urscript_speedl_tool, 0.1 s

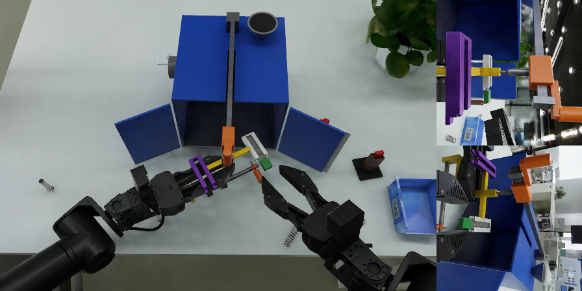R 105 687 282, -52 31 79, 84 1 55, 40. L 10 735 332, 88 2 47, 47 0 -88, 12. Camera 871, -1 89 46, 100 1 0

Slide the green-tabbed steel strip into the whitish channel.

speedl(in_tool([-0.127, 0.033, 0.004, 1.07, 0.44, -0.18]), a=5) # right
rq_move(160) # right
speedl(in_tool([0.000, 0.000, 0.000, 0.00, 0.00, 0.00]), a=5) # left
rq_move(255) # left
